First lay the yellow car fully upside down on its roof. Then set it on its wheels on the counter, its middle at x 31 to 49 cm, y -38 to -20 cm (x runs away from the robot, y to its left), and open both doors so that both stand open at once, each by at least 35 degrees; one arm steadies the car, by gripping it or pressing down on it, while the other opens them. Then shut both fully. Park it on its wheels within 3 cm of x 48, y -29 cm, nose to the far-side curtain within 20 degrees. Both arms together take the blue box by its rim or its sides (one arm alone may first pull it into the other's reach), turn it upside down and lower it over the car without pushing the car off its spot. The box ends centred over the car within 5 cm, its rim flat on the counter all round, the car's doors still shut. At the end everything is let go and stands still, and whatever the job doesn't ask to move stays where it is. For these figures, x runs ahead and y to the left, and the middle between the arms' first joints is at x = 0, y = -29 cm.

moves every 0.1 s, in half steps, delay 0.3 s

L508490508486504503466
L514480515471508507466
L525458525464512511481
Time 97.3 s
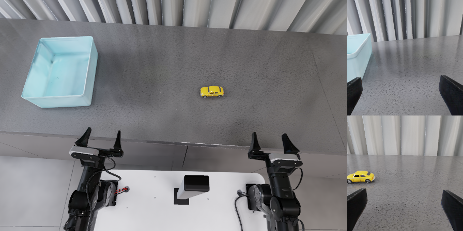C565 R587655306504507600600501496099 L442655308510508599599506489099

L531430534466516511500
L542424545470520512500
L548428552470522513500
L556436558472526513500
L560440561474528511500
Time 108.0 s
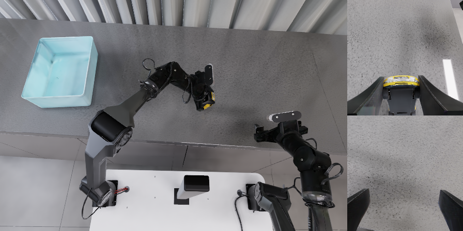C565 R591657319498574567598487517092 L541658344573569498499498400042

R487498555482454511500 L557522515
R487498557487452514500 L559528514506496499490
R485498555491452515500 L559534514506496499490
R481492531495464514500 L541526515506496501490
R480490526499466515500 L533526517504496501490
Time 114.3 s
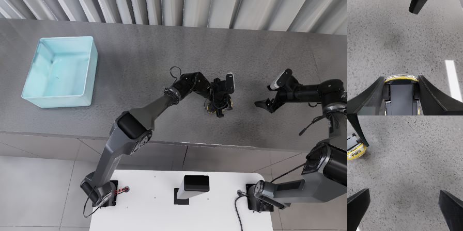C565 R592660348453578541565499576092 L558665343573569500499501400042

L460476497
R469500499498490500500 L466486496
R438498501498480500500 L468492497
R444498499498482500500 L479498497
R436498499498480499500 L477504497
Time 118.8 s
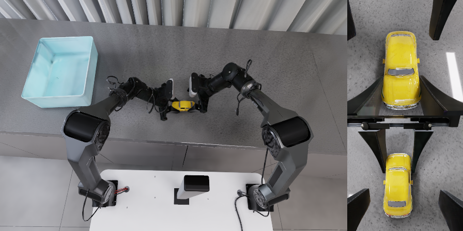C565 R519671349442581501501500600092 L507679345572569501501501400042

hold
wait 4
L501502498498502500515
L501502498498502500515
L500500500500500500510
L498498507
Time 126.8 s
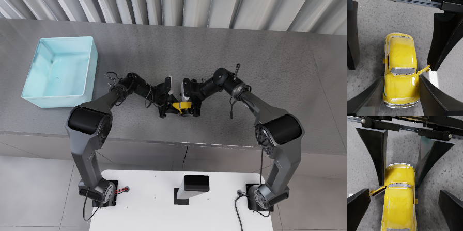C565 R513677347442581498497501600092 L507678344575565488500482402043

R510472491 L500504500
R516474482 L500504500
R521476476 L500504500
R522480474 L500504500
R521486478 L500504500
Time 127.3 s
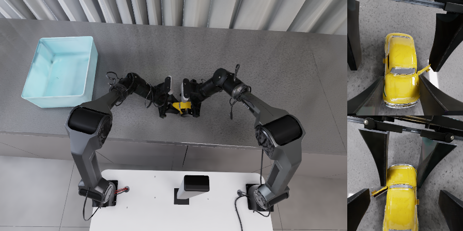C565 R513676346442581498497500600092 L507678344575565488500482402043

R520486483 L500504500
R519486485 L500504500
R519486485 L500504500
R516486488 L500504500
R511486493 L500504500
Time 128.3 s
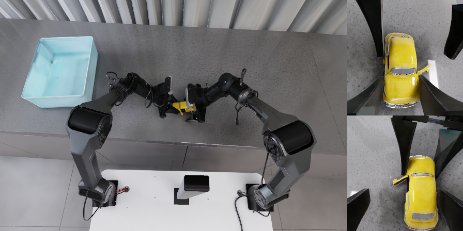C565 R517675340443582497496501600092 L507678344575565488500482402043

R501498496 L500504500
R501498496 L500504500
R501500496 L500504500
L500504500
L500504500
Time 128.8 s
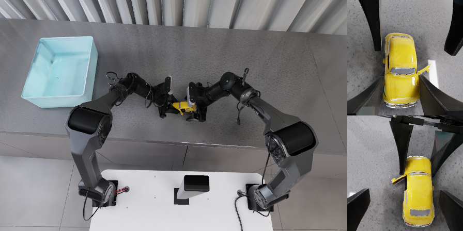C565 R518674340442582498497500600092 L507678344575565488500482402043

L500504500
L500504500
R496504493 L500504500
R495506487500498500500 L500504500
R493506489 L500504500
R490508494 L500504500
R488512493 L500504500
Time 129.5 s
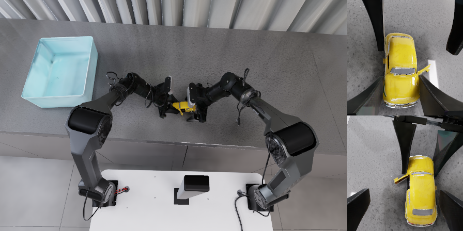C565 R518674339442581497496501600092 L507678344575565488500482402043

R486514493 L500504500
R486516495 L500504500
R486516495 L500504500
R486518495 L500504500
R486520495 L500504500
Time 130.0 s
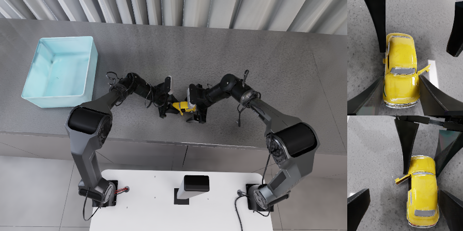C565 R517675339442581498497500600092 L507678344575565488500482402043

R486522495 L500504500
R488522495
R490520494
R492518494 L500504500
R493518496
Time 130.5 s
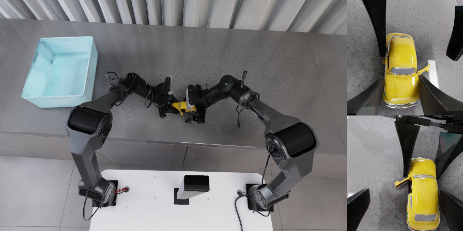C565 R516675339441581499497499600092 L507678344575565488500482402043

R493518496
R495514495
R497510495
R497510495 L500504500
R497508495 L500504500
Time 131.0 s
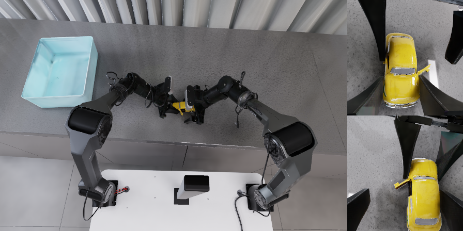C565 R516676339442581499497499600092 L507678344575565488500482402043

R497508495
R497508495
R497508495 L500504500
R499506494 L500504500
R499506494 L500504500
R499506494 L500504500
R499506494 L500504500
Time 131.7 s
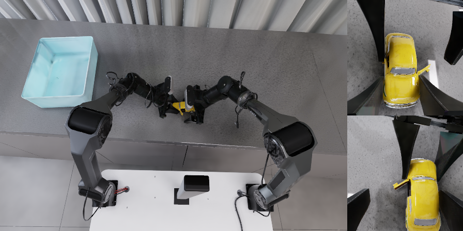C565 R515676339442581500497498600092 L507678344575565488500482402043

R499506494 L500504502
R499506494
R498506499
R499506504 L500504500
R498506507 L500504500
R497504505
R499504502 L500504500
R499504502 L500504500
R499504502495498497500
R500502502495498497500 L500504500
R500500500495498497500 L500504500
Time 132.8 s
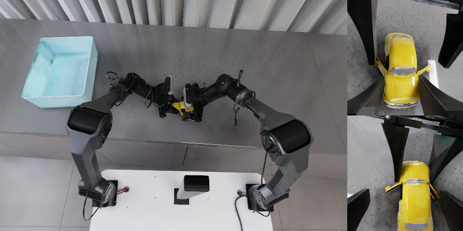C565 R514677342441581500497497600092 L507678344575565488500482402043

R502500500495498497500 L500504500
R500500502 L500504500
R498500507
R498496509
R498494509 L500504500
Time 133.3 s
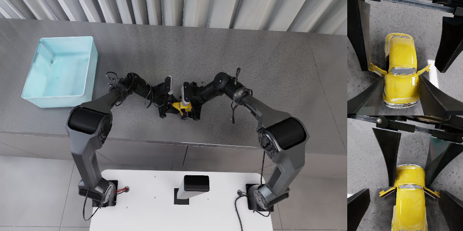C565 R512677343441581499496499600092 L507678344575565488500482402043

R500488510500500500505
R503480514502500500505
R501486514
R504480516507502502500
R504484516507502502500
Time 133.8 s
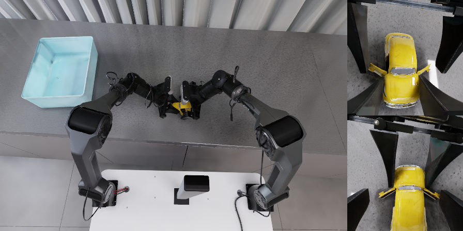C565 R511679343443582494495503600096 L507678344575565488501482402043

R504486516509502502500
R502490516509504502500
R504488517507504502500
R506488517507504502500
R508488517506504501500
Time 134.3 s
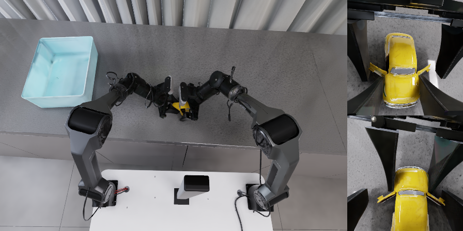C565 R510680343443582494494503600096 L507678344575565488501482402043

R508488517506504501500
R510488516506504501500
R511488518506504501500
R508488515506504501500
R507488513506504501500
R507490513
R506490509
R506488507
R503490505
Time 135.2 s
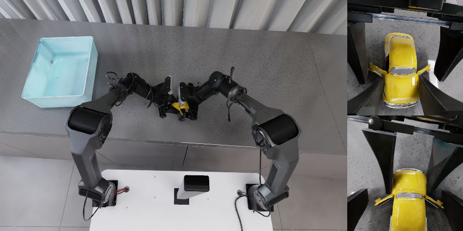C565 R510680344443582495495502600096 L507678344576565488501482402043

R500490502
R500490502
R498492500
R498494500
L500504500
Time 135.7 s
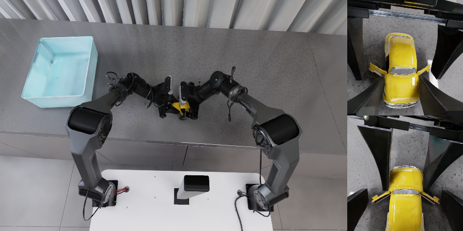C565 R511679345443582497495501600096 L507678344576565488501482402043

L500504500
hold
R500498500499500502495
R500498502499500502495
R504498501499500502490
R506498501499500502490 L500504500
R508500498498500500490 L500504500
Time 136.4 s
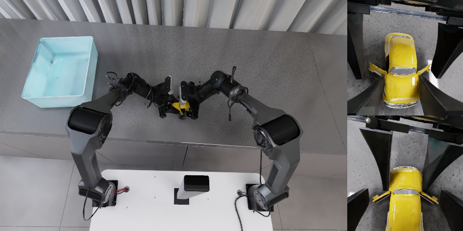C565 R511679345443582497496500600092 L507678344576565488501482402043

R510500498498500500490
R510498500500500502490 L500504500
R506500499500500502490 L500504500
R502500500500500502490
R500500498500500502490
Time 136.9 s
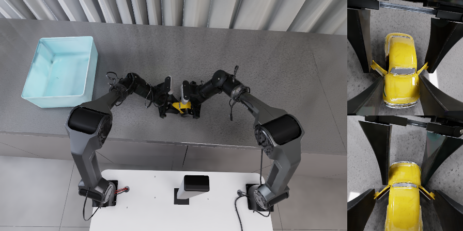C565 R513679345443582497496501600073 L507678344576565488501482402043

R499500496499500502490
R497500495499498502490
R497502495499498502490
R496502493499498502490
R495500497499500502490
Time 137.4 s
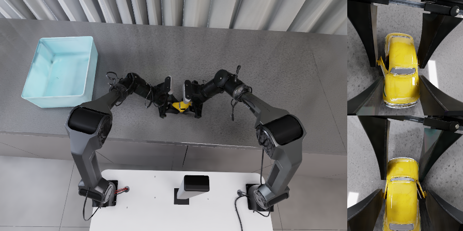C565 R514679346443582498496500600054 L507678344576565488501482402043

R496500499500500502490
R496500499500500502495
R496502499500500500495
R496500499500500500495
R496500499500500500505
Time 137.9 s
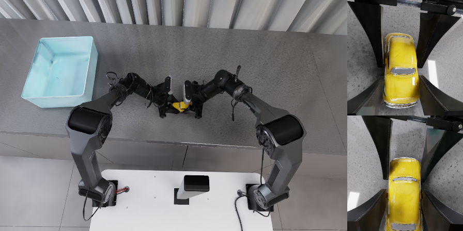C565 R514679345442582497495501600047 L507678344576565488501482402043

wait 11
L500504500500500502527
L500504500500500502527
L500498498500500500516
R500500500 L500500500
L500500500
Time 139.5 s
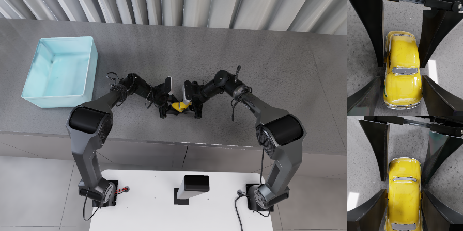C565 R513679345442582497495500600047 L507679344575565489501482402067

hold
hold
hold
L477478499
R504502499 L455458503498498500500
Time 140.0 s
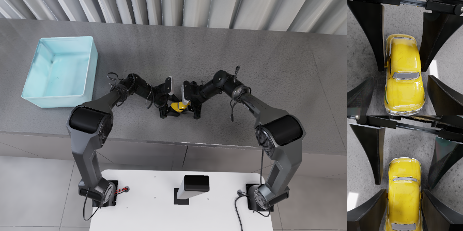C565 R513678345442581497495500600047 L507679344575565489501482402068

R508504500 L437440503499496502500
R508504498 L444440499
R506504499 L450426496502492500500
R506504499 L448418496504484499500
R506504499 L453424495506484499500
R505492505498506500500 L450422496502478500500
R504480509498512500500 L447420494498474500500
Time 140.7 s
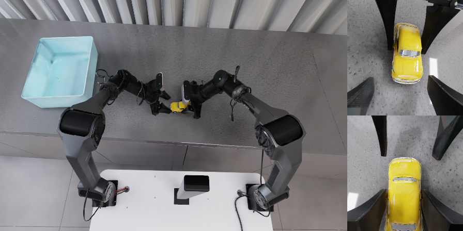C565 R513678345442581498496500600047 L496673346573568494510481402068

R502474516498520500500 L441416496498464500500
R501470520500524500500 L439416496500460500500
R500470525504526501500 L439418496501456498500
R499470529506526501500 L439420503506454499500
R497474530508526500500 L437424505508452498500
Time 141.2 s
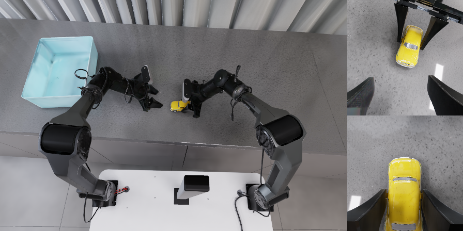C565 R513677346442581499504504600047 L485661346571570509531479407068

R497476528506526501500 L438426507508450498500
R497478530508526500500 L438432507506450499500
R497480532508526500500 L436436509506450499500
R497484532508528498500 L435450512500452502500
R497484532508528500500 L433462512497452505500
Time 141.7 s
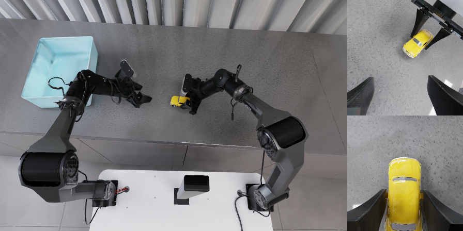C565 R513675350443582508521505598047 L474649345565570530559479422068

R497482532510528500500 L433472512494452508500
R500482533510528500500 L432474515495450512500
R500482533510528500500 L430474515497450511500
R500482535510528500500 L429472520499448513500
R501480537512528499500 L427470522501448512500
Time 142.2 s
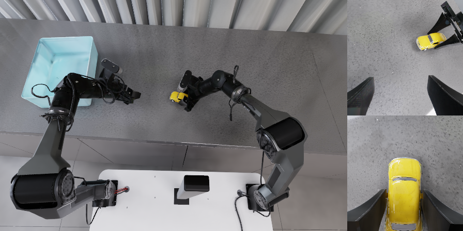C565 R513675354446582518539506592047 L462646344550576542581476446068

R499478539514528499500 L425468523503448512500
R500478541514528499500 L423466523507448511500
R498476542515528501500 L424466525509448512500
R497474546516528500500 L422464525512446514500
R497474548516528500500 L422464525512446514500
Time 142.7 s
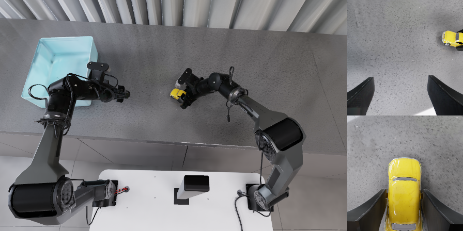C565 R513676357451584525555507583047 L451646343530584546595478478068

R496476550516528500500 L422460525515448513500
R496476550516528500500 L422460525518450514500
R496476550518526500500 L422458527520450516500
R496474550519526502500 L422460525520450516500
R494470551521526501500 L422460525522450515500
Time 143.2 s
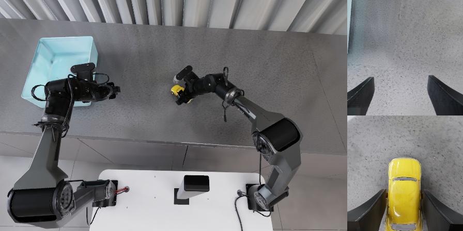C565 R513676361458585533570507571047 L438647343509587549598483513068

R494468553521526501500 L422460525525450517500
R493466553523524501500 L419460524525452519500
R493466553523524501500 L419462522525454519500
R492466551521524501500 L419462522528456520500
R492464551521522501500 L417462523528456520500
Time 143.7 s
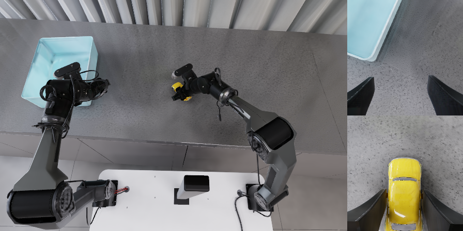C565 R513677365467586539583506556047 L426646343486585550587486547068

R494464549521522501500 L417462523528456520500
R493464547520522499500 L415462523528456522500
R493462547520520499500 L413468522524456521494
R493462547520520499500 L413472522521458519494
R495466547520520499500 L412476520515458519488
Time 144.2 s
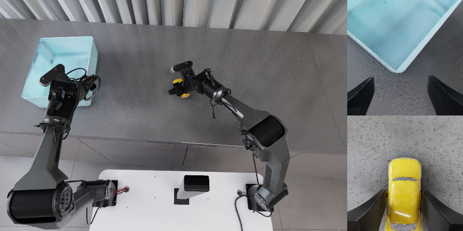C565 R512678370476586545592505538047 L414645343466580549567484573068

R495468548520520499500 L412478518511458518488
R497470548520520497500 L411478516506456517492
R499474548519520495500 L411474514506456517500
R503474538519512495500 L429468511505470519500
R505478536517510494500 L432466508505474521500
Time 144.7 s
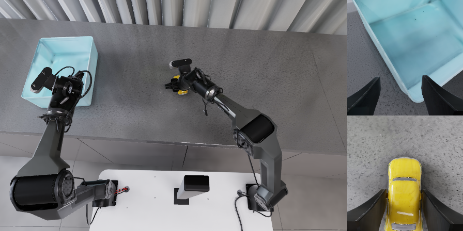C565 R511678374485586549598505521047 L403648344451578538540482590051

R507480535517510494500 L430466509505474521500
R509484535517510494500 L430466509505474521500
R510484531517506492500 L440462509503482522500
R511488528515504492500 L444460506503486522500
R511492528514504490500 L446458505504486524500
